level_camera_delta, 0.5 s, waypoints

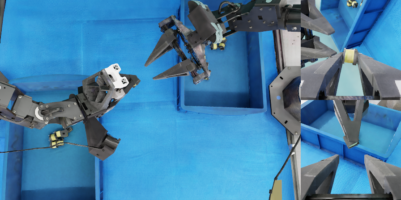R 30 578 191, -83 26 -49, -51 -2 86, 30. L -20 587 163, 73 52 44, -45 86 -26, 15. Camera 802, 4 98 21, 100 -4 0

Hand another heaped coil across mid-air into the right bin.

R497498495498499500501 L507494498501500499485
